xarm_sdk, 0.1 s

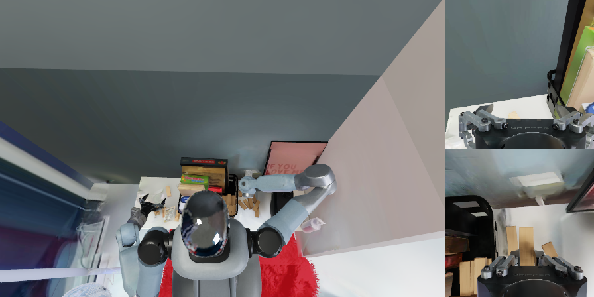R 364 -194 115, 25 -4 -97, -14 -99 1, 23. L 300 334 225, 79 -21 -57, -26 -97 -1, 104. Camera -89 -50 1445, 50 0 -87, -2 -100 -1
right.set_servo_cartesian([363.6, -194.1, 114.5, 179.5, -14.7, -8.0])
right.set_gripper_position(185)
left.set_servo_cartesian([299.9, 334.4, 224.9, -179.4, -55.0, -15.5])
left.set_gripper_position(850)

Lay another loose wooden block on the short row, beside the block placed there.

right.set_servo_cartesian([338.4, -173.0, 157.6, 180.1, -14.7, -5.6])
right.set_gripper_position(131)
